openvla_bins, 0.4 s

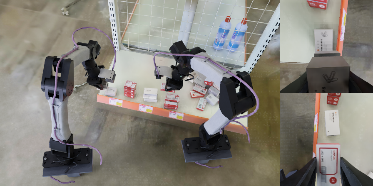R 130 -33 1108, -36 46 81, 18 -82 55, 35. L -192 -42 1208, 25 60 76, -17 80 -57, 37. Camera 1050, 0 -56 -83

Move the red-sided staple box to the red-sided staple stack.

168 145 137 123 134 135 0 128 128 128 128 128 128 0
